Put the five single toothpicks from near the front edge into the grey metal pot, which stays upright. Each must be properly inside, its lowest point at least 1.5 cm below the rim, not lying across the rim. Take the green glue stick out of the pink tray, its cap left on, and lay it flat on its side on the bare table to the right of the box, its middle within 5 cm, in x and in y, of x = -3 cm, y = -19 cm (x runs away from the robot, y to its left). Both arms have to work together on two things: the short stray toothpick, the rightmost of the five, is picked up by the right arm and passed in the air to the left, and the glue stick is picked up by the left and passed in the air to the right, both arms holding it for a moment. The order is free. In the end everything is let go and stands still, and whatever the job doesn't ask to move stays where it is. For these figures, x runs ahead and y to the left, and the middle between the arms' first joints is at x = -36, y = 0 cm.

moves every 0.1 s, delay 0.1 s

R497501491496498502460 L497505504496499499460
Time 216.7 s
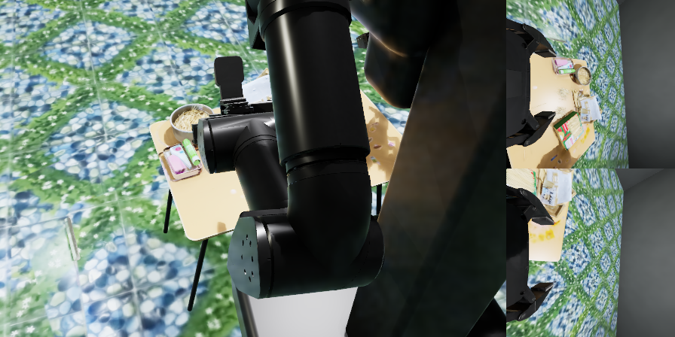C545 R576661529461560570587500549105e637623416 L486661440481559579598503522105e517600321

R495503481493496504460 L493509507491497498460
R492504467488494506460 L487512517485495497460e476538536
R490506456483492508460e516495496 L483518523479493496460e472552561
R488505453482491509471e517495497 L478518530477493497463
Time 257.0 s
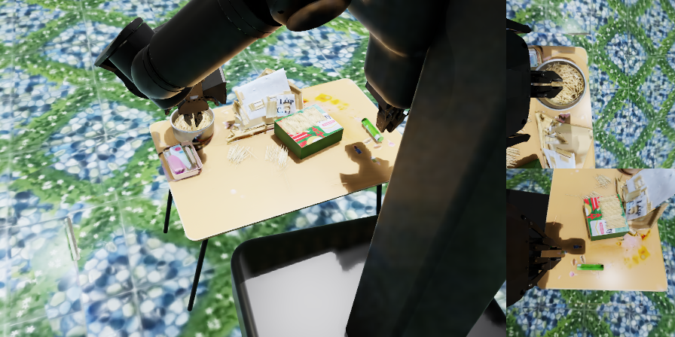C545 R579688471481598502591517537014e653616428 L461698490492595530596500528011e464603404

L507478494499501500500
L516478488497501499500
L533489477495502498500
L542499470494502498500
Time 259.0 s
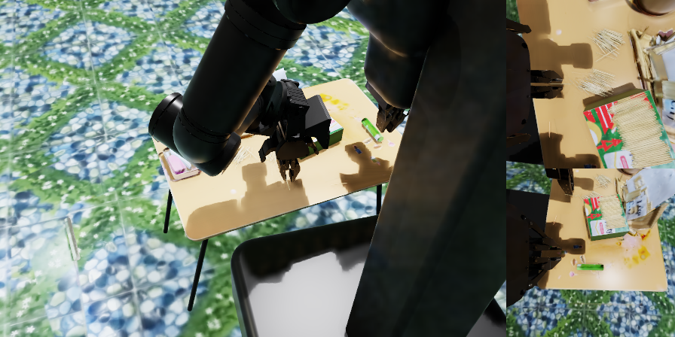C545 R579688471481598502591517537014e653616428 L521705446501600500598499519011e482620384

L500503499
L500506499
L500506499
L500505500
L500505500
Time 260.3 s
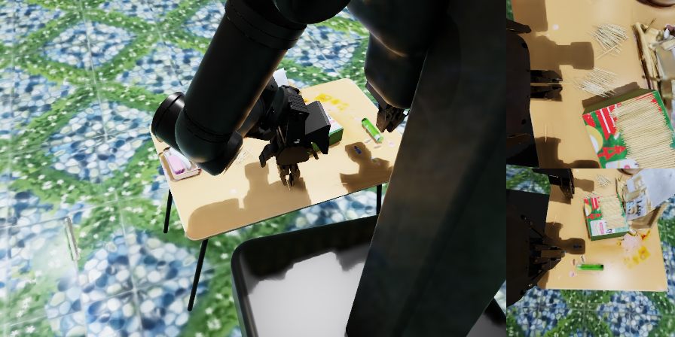C545 R579688471481598502591517537014e653616428 L521709446501600500598499519011e483620385

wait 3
L500500500500500500495
L500500500500500500495
L500501500
L500502500
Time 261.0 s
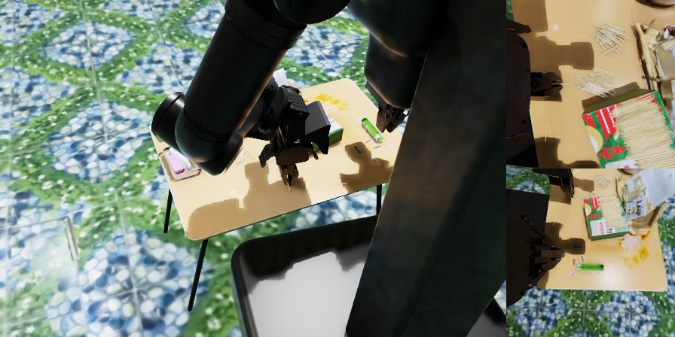C545 R579688471481598502591517537014e653616428 L521709446501600500598499519004e483620385

L500502500500500500496
hold
L499501499
L499501499
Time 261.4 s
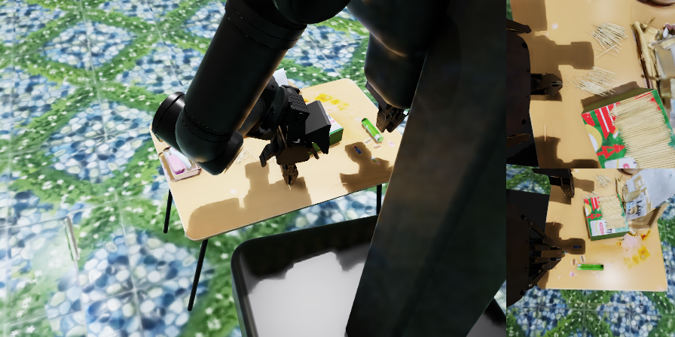C545 R579688471481598502591517537014e653616428 L522709446501600500598499519000e483620385

L499501499
L499501499
L499502499
L499497499
L499492498
L498483501
L495476503
L491475508
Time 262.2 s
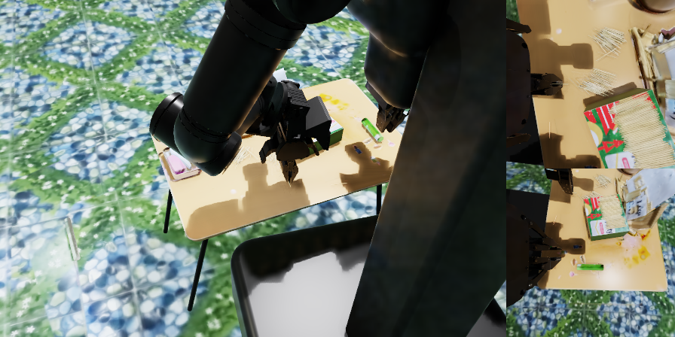C545 R579688471481598502591517537014e653616428 L521703446500600500598500519000e481619385

L487477510
L487482511
L488487510
L494493506
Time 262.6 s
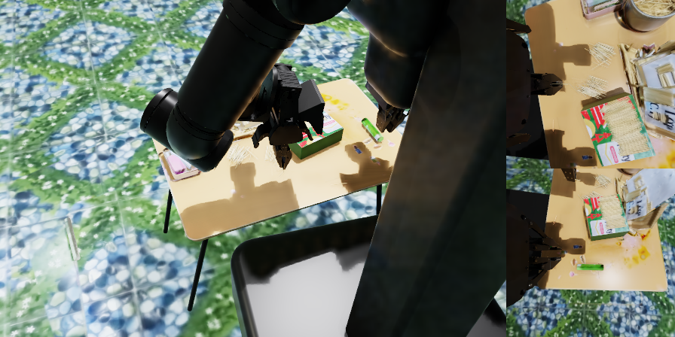C545 R579688471481598502591517537014e653616428 L517696449501600500598499519000e479618385

L497497503
hold
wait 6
L492499506501500500500
L485498512502500500500
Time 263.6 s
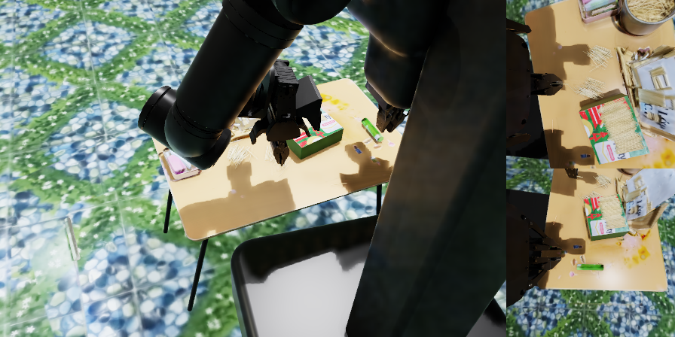C545 R579688471481598502591517537014e653616428 L516695450501600500598499518000e478617386

L471496522505500502500
L464495528506500502500
L459495531507499502500
L458494533507499502500
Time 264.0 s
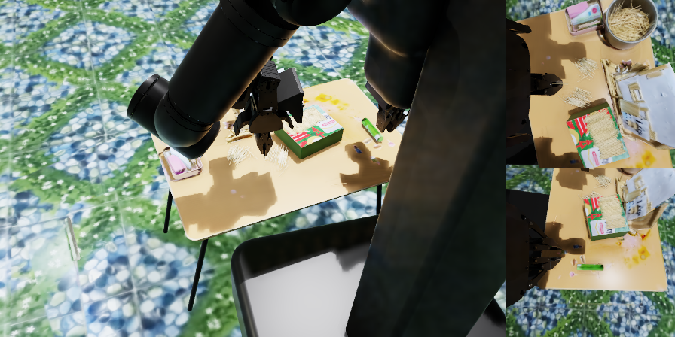C545 R579688471481598502591517537014e653616428 L503694461500600509598499518000e472614390

L458494532506499502500
L458494533507499502500
L458494532507500502500
L458494531506500502500
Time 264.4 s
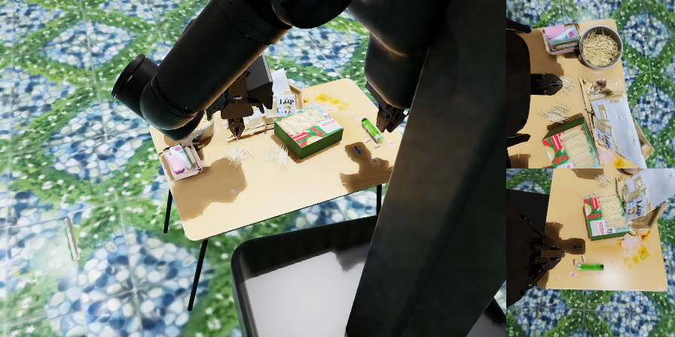C545 R579688471481598502591517537014e653616428 L486692474498598519598499518000e467609395

L459494531506500502500
L458495530506499502500
L462499528506499502500
L465502525505500502500
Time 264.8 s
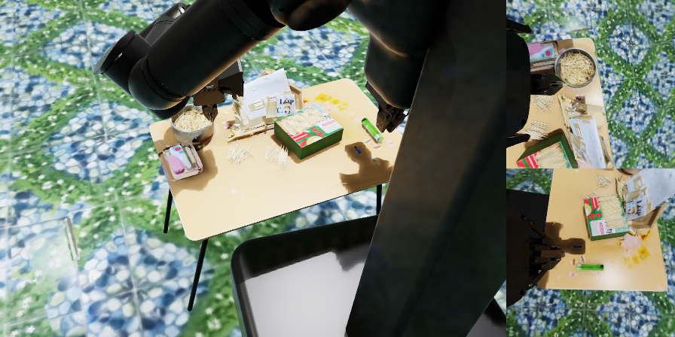C545 R579688471481598502591517537014e653616428 L470690487496596528598499519000e464604401

L476512517503500502500
L484520512
L495522504
L495518502
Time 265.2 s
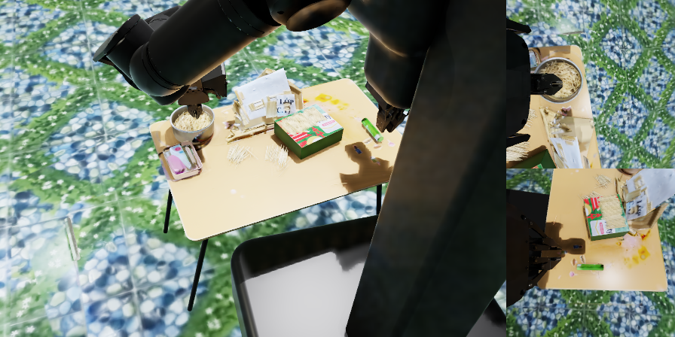C545 R579688471481598502591517537014e653616428 L462696492494595531598500518000e464602406

L498510501
L500503501
hold
hold
